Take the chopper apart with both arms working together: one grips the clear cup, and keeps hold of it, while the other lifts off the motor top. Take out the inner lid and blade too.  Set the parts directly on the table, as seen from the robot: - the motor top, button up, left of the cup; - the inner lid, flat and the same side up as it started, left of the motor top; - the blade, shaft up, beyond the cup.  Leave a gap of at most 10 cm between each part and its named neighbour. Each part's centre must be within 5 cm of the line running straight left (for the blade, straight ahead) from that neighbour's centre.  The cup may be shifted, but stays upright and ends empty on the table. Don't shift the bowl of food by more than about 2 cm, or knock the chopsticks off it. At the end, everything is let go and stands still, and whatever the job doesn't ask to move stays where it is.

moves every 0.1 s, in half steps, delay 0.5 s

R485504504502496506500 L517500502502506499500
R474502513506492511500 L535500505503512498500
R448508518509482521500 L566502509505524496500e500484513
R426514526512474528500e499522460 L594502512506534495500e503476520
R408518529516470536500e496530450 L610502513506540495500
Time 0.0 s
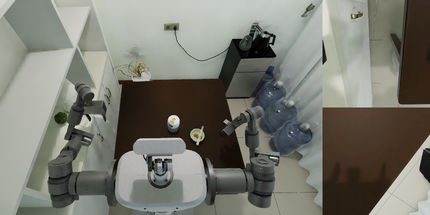C557 R602792396501597526577482562094e632777343 L387776409500600496600500499094e362755370

R398520532517468540500 L621504514507542492500
R395522532515468542500 L625504513507544492500
R396518534515468542500 L624502514508544494500e551480526
R397518531515468542500 L625502516508544494500e553478525
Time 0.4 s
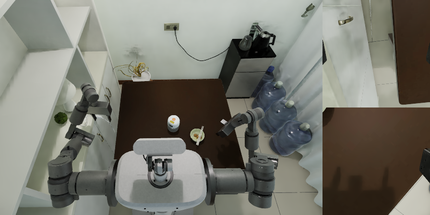C557 R590794399483594530570490571094e630781338 L400777410501600498598499482094e365754372

R395520532515468542500 L625502516508544491500
R400518531514468540500 L625502513508542491500
R401514530514470540500 L627502512507544492500
R420508525512476531500 L628502513507544492500
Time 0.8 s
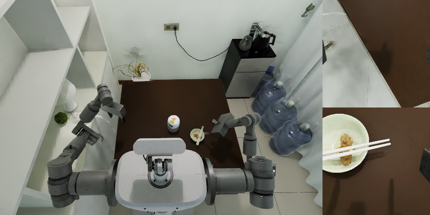C557 R571799405452582532554499584094e626787328 L423778412506600501588496453094e374751377

R438508521509482524500 L626500515507542492500
R458502518506486518500 L625502513508544494500
R473498514504490512500 L628502513509544493500
R489496509504496505500 L625500513507542492500
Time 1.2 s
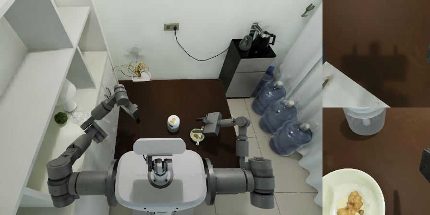C557 R549804412423559523531503595094e616792324 L450780414512599503566494425094e387747381

R499494506 L620500512507542492500
R504494505 L600500510505534493500
R504492505 L583498508505526496500
R504492505 L559496507505518496500
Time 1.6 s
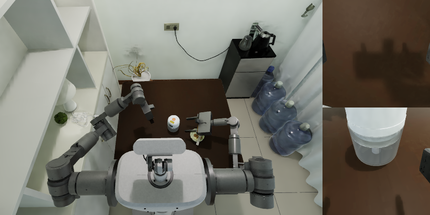C557 R535807415411543514517501599094e608792328 L480782417518598502533496406094e405740384

R504494505 L541496506502512496500
R502496503 L519496505
L507496502
L501496502
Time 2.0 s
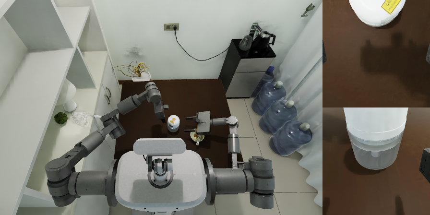C557 R535807415411543514516501599094e607792329 L499783419522598500509498400094e418734384

L501496502
L502496503
L502496503
hold
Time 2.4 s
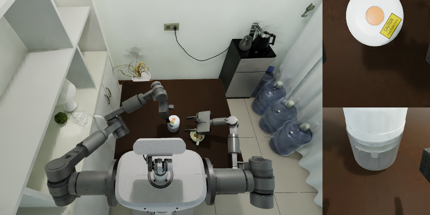C557 R535807415411542514516501599094e607792329 L505783420523597499501499400094e424731384

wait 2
R490508503 L506508501
R479518506 L511514501
R465526507500500503500 L514518502
R455530510 L517520502
R455526508 L517520502
R459522507 L517518502
R459520507 L516516500
R459518507 L513516500
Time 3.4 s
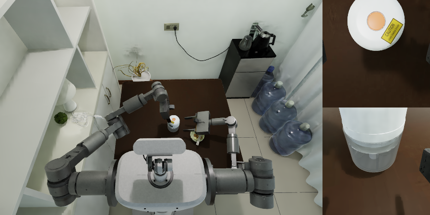C557 R532809417410542515517501599094e606792329 L507784420524597500501500400094e425731384

R459518507 L507510499
R459518507
R467514503
R474510503
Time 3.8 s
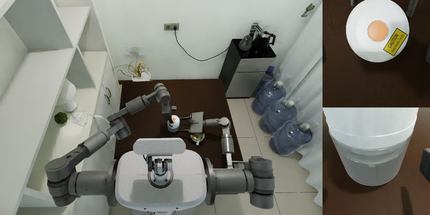C557 R523814418410541515517501599094e600793330 L511788421524597500501499400094e428732382

R487506503500500500494
R496502501500500500494
R500500500500500500488
R500500500500500500488
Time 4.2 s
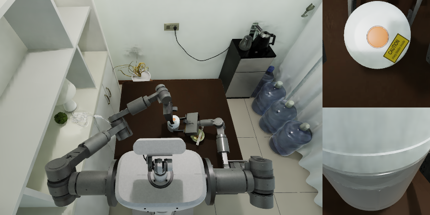C557 R514818420410541515517501599094e594793331 L512790420524597500501499400094e429732382

R500500500500500500488
R500500500500500500494
R500500500500500500494 L503514500503500500500
R500500500500500500494 L503530498
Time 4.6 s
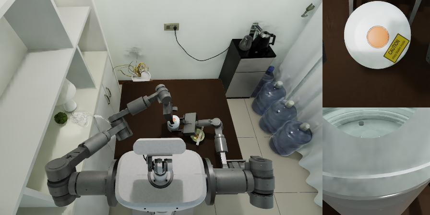C557 R512819420410541515517501599088e593792331 L512790420524597500501500400094e429732382

R500500500500500500504 L506542498
L509548498
L510548500
L512546498
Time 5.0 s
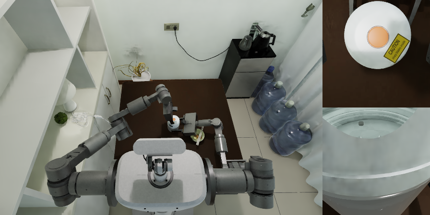C557 R512819420410541515517501599088e593792331 L512790421524597500501500400094e429732382

L510536500
L507530499e510514490
L504514499500500500495e507510492
L502504499500500500495
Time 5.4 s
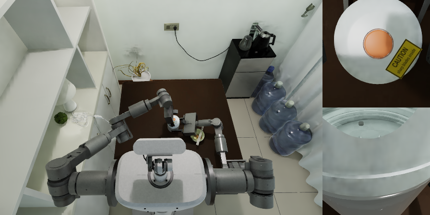C557 R512819420410541515517501599088e593792331 L514800420524597501501501400094e430737380

L500500500500500500492
L500500500500500500492
L500500500500500500492
L500500500500500500495
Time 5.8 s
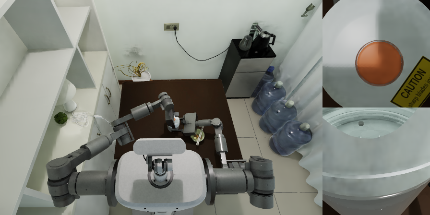C557 R512819420410541515517501599088e593792331 L516807420523597501501501400091e432739378

L500486500500500500495
L500472500500500500506
L500458500
L502448499
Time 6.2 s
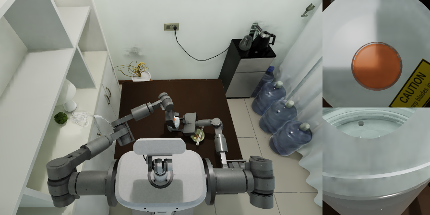C557 R512819420410541515517501599088e593792331 L516807420523597501501501400088e432739378

L500458500
L500470500
L500486500
L501496502
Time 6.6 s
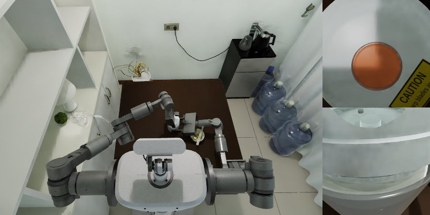C557 R512819420410541515517501599088e593792331 L515803420523597501500501400088e432738378

hold
hold
hold
hold
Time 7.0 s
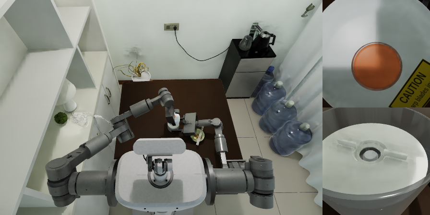C557 R512819420410541515517501599088e593792331 L515796420523597501500501400088e432734380

R486500496 L483500498
R475500491 L469498496
R467502488 L437500494
R462502487 L411500491
R458500485 L392502489
R460500485 L382500486e405558493
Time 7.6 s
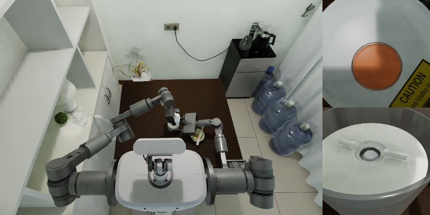C557 R512819420410541515517501599088e592793331 L515794420524597501500501400088e429735381

R467500488 L379506489e408558484
R474500490 L385512487
R485500494 L413542490
R496500498 L442568495
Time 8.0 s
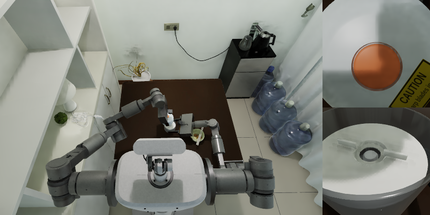C557 R504819418410541515517500599088e588793330 L498794418524597501500501400088e415742381

L472582497e485560461
L490586497e505560458
L499572498
L500558497
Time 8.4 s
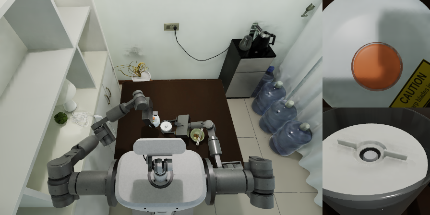C557 R498819416410541515516500599088e585794328 L475797416524597501501501400088e399753378

L500538500
L500522500e512520483
L500514500e515520483
L502512499
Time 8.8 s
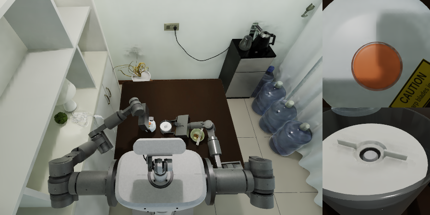C557 R498819416410541515516501599088e585794328 L472815414523597501501500400088e394763372

L502506499499500498514
L500502500500500500506
hold
hold
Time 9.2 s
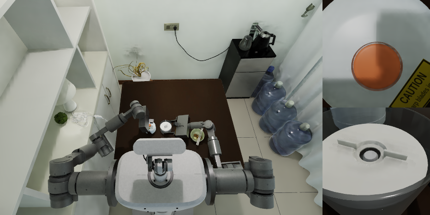C557 R498819416410541515516501599088e585794328 L472820415523597501501501400088e395766369

hold
hold
L494484499
L492468499
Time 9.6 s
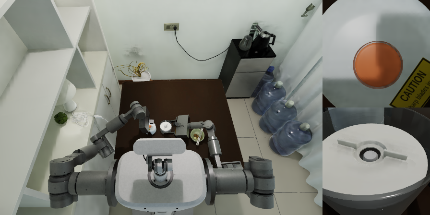C557 R498819416410541515516501599088e585794328 L472821415524597501501501400093e396767368

L487446500
L483430501
L496426501498490501495
L507428499497478505495
L543456496495454509492
L576484496493432513492
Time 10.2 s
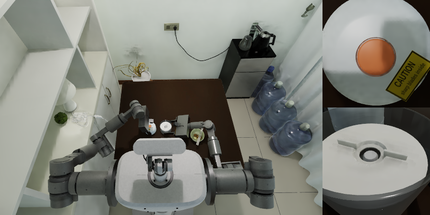C557 R498819416410541515516501599088e585794328 L471816414524597501500501400093e396766369

L589494493490428516492
L587496494490428516492
L585494494491432515492e602442503
L576496493491434515492e564412529
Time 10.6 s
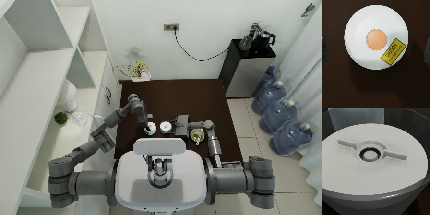C557 R498819416410541515516501599088e585794328 L473801415519598503522499402085e404759373

L556514496495456509492
L534534501498474507492
L516546500498486504492
L501550502500498500492
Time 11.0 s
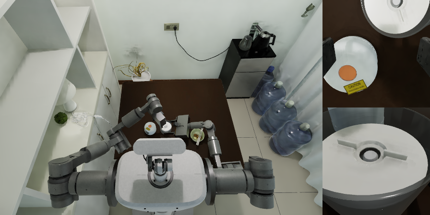C557 R498819416410541515516501599088e585794328 L489801413507600502566497425074e424754372

L500538500500500500492
L499524498500500500492
L498512501500500500492
L496510501500498500492e499514493
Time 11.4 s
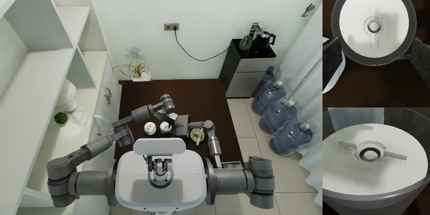C557 R498819416410541515516501599088e585794328 L500806413500600500586500449060e433741377

L496506501500498500492
L496506501501500502492
L491506507501498502492
L495500504500498500492
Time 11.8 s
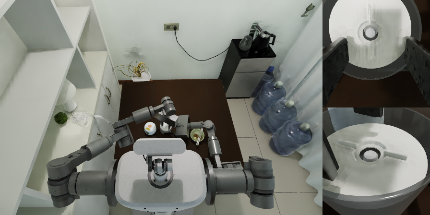C557 R498819416410541515516501599088e585794328 L501810412501600499585499448049e433742376

L486502508501498502492
L492498503501500502492
L489500506501498502494
hold
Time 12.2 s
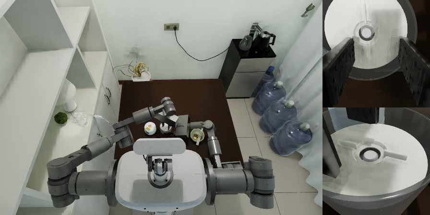C557 R498819415410541515516501599088e585794328 L502810411501600499585499448036e433742376

hold
hold
hold
L500504500
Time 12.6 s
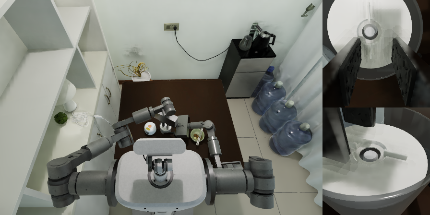C557 R498819416410541515517501599088e585794328 L500811412500600499586499448026e433743376

L500508503
L500510503
L498510501
L498510501
L498510501
L498510501501500502500
L498510504
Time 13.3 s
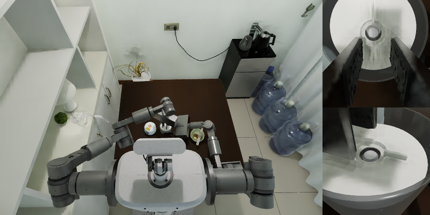C557 R498819416410541515517501599088e585794328 L500812413500600500586499449024e432743376

L498506501500500500475
L500502500500500500475
L500500500500500500495
hold
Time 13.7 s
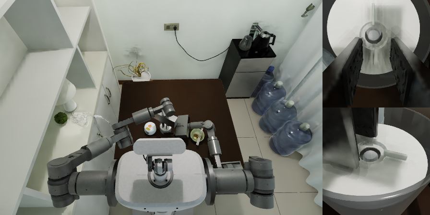C557 R498819416410541515517501599088e585794328 L499813413500600500586500449024e432744375

hold
hold
L502490499
L502478499
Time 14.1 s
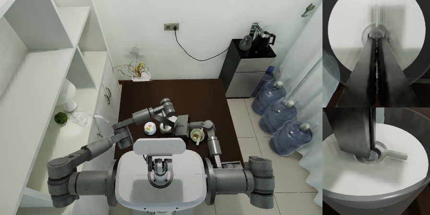C557 R498819416410541515517501599088e585794328 L499814413500600500586500449001e432744375

L500472500
L500466500
L500460500
L498456501
L500466503
L501476502
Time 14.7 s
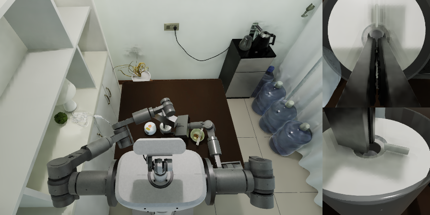C557 R498819415410541514516501599088e585794328 L499812413499600500586501449001e432743376

L500486500
L500496500
hold
hold
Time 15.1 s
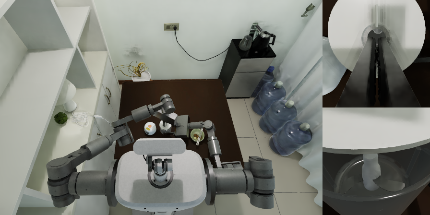C557 R498819415410541514516501599088e585794328 L499803413499600500586501449001e432740377

L486498501
L470498501
L439500500
L412500501
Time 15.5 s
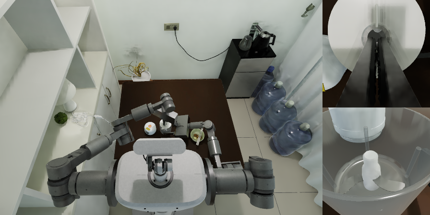C557 R498819415410541514516501599088e585794328 L499802413499600500586501449001e431739378

L392500502e418552496
L380500500e414554492
L380502500
L379500502
L379502499
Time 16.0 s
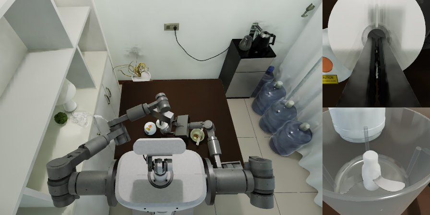C557 R498819415410541514516501599088e585794328 L487801413500600500586500448001e421744379

L379504499e414534479
L404532502e435542470
L433560499
L466574499
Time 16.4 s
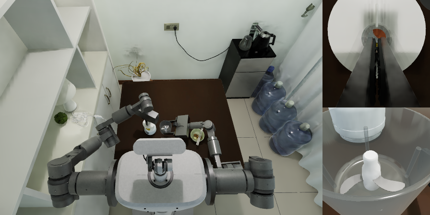C557 R498819415410541514516501599088e585794328 L462800413500600500586500449001e402753378

L487584500
L496570498
L499556498e509532473
L500538500e515528478
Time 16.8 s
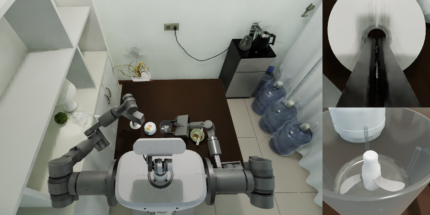C557 R498819415410541514516501599088e585794328 L443805413500600500586500449001e388759374

L502522499
L500514500
L500510500
L500506500500502500514
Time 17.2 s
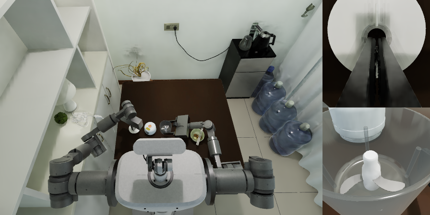C557 R498819415410541514516501599088e585794328 L440821413499600500586501449001e383766368

L500502500500502500512
Le511508494
Le511508494
hold
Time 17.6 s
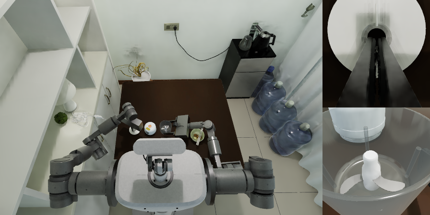C557 R498819415410541514516501599088e585794328 L440825413500600500586500449001e385769365

hold
hold
hold
L500482500
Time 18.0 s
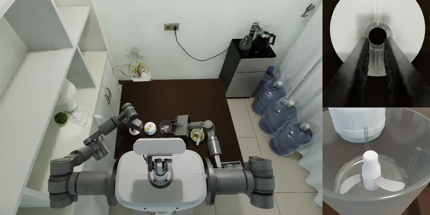C557 R498819415410541514516501599088e585794328 L440826413500600500586500448013e385770365

L500466500
L501434502500500500518
L500408500500500500518
L531402504503512498500
L559406504505524493500
L596444505508540488500
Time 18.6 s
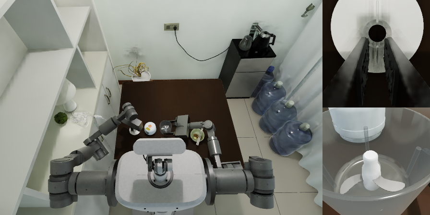C557 R498819415410541514516501599088e585794328 L440823413499600500585500448013e386768366

L620484507510552487500
L628498503510554487500
L629498505510554484500
L625498503509552485500
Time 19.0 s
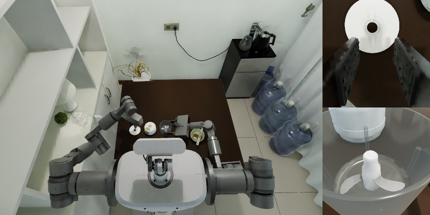C557 R498819415410541514516501599088e585794328 L446803413502600501581499442030e391762372

L621498504510550487500e565484502
L602506503508542488500e557492495
L580516501505532491500
L547522501502516496500
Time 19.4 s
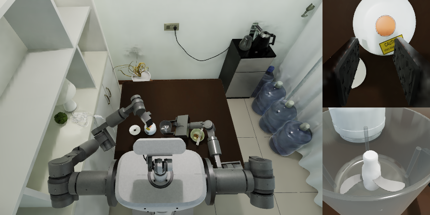C557 R498819415410541514516501599088e585794328 L469801414512599505555498416030e401757375

L518526504
L508514501
L502504499
hold
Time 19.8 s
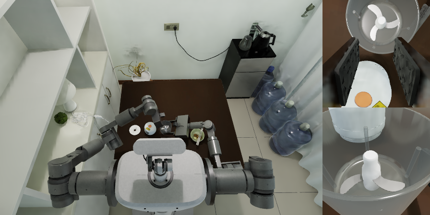C557 R498819415410541514516501599088e585794328 L494802415524597505520500402030e412754376

hold
L506510501
L510522500
L510532497
